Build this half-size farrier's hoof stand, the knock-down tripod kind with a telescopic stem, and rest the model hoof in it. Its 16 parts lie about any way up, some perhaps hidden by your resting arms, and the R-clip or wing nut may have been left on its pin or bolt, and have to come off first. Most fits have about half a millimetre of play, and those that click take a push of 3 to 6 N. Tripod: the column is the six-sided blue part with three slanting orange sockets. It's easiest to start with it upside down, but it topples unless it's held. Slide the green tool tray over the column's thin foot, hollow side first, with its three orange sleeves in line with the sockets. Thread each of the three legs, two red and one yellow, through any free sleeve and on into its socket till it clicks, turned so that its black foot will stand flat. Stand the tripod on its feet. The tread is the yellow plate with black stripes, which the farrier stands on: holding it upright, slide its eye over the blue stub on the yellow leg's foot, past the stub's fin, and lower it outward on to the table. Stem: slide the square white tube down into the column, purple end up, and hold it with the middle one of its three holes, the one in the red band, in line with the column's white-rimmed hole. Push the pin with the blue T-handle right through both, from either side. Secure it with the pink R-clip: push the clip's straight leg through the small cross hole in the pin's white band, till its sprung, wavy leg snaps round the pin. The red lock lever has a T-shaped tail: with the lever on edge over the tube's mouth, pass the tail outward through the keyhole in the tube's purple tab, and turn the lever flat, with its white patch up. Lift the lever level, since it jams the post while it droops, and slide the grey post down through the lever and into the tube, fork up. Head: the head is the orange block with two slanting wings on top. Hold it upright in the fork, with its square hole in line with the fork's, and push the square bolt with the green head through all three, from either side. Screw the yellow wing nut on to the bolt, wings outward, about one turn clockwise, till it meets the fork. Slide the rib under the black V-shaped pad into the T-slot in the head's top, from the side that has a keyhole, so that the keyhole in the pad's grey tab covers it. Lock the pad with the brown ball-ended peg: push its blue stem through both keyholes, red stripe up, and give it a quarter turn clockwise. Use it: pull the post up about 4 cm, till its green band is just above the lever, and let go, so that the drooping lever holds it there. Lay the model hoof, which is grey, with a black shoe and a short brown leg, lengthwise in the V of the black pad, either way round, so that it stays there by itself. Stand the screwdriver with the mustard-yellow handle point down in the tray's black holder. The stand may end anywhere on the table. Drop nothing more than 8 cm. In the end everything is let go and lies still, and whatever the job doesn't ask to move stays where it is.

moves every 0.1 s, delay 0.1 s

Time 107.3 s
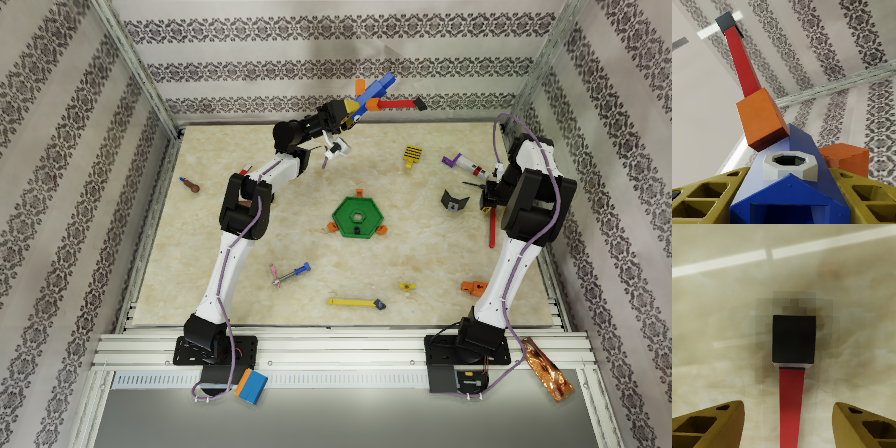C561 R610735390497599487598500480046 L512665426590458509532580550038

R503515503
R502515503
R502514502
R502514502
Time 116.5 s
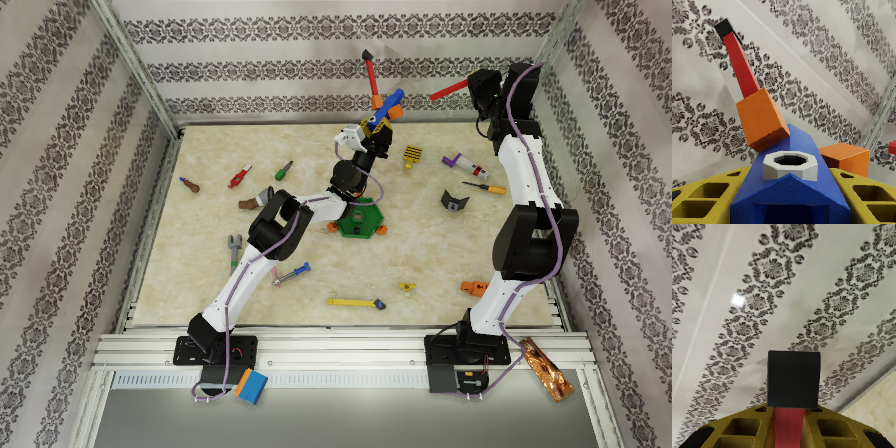C561 R580654437484525596546587485012 L527682431538456582568453444038

R493511501496501501490 L501505501
R497512500495501501490 L501505501
R499512500495502501490 L500505502
R502512500496502501490 L500505502
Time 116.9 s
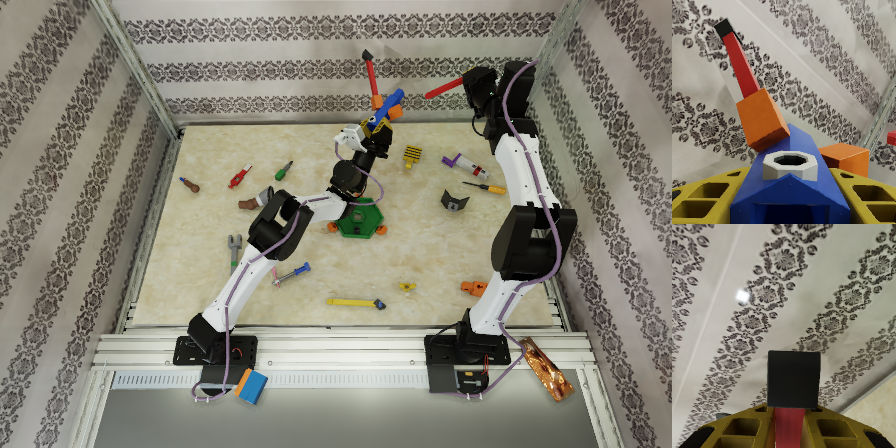C561 R577653437482524595547587486012 L527682431538456582568453444038

R502512500496502501490 L501505501
R502512500496502501490 L501504501
R502512500495502501490 L501504501
R502512500496502501490 L500504502
R502511500496502500490 L500504501
R502509501497501500490 L500504501
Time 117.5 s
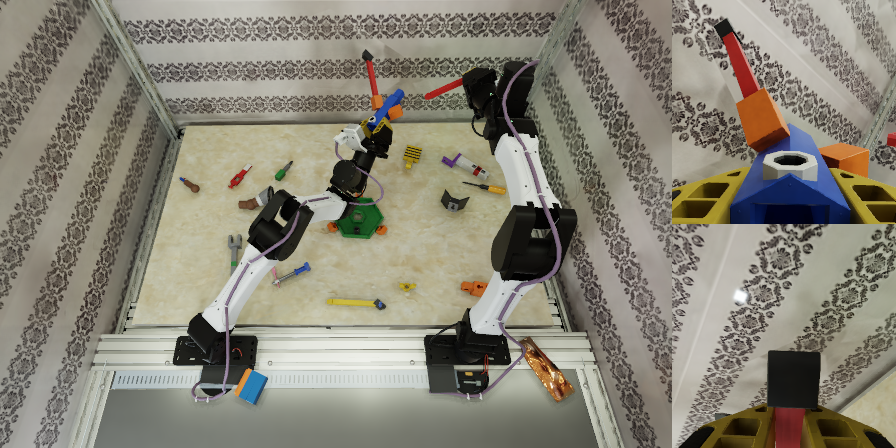C561 R577654437483526595546587485012 L527682431538456582568453444038

R501508501 L501503501
R500507501 L500503501
R501505501 L500503501
R501504501
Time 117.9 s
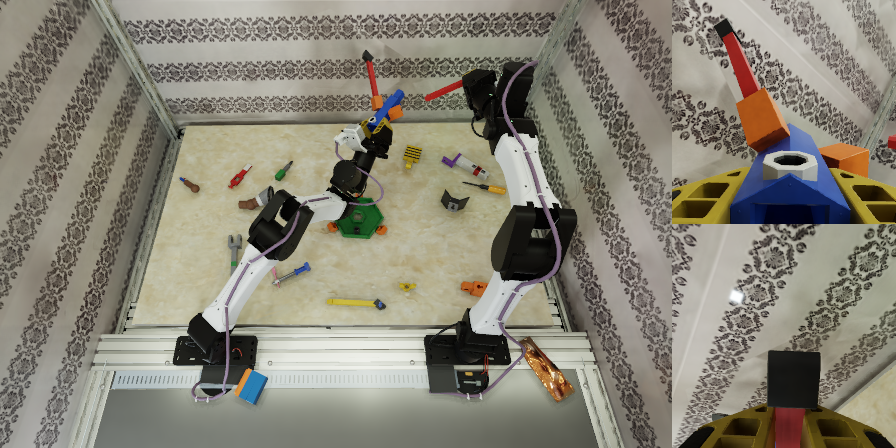C561 R577655437484527595546587483012 L527683431538457582568453444038

R500504501
R500504501
R500504501 L500498500
R500504501 L500498500
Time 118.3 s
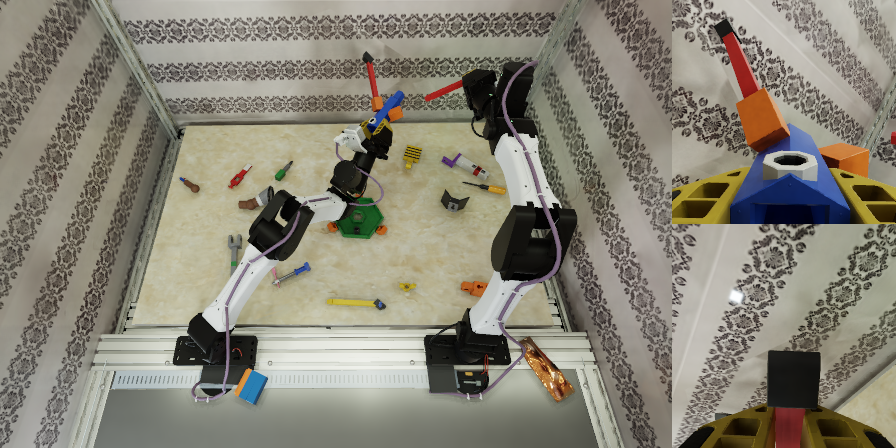C561 R577655437484527595546587483012 L527683431538457582568453444038

R500503501 L500498500
R500502501
hold
hold
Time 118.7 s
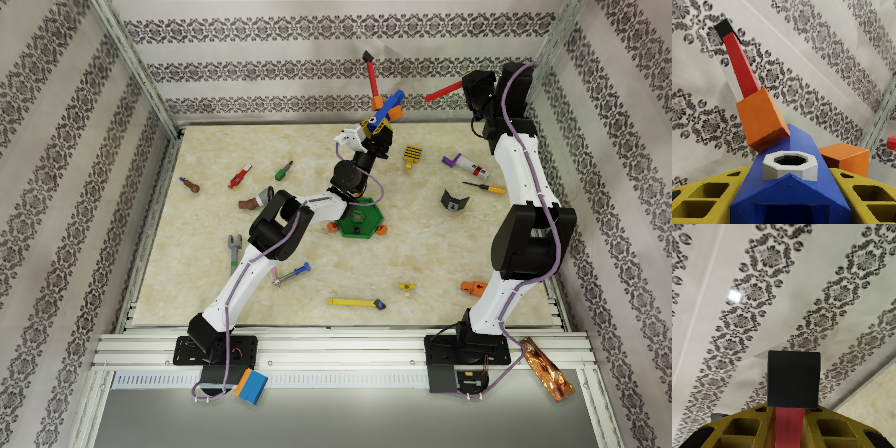C561 R577656438484528595546587482012 L527683432538457582568453444038

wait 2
R499500499
hold
R498501499
R497501498
R497501498
R497499499
R498497499
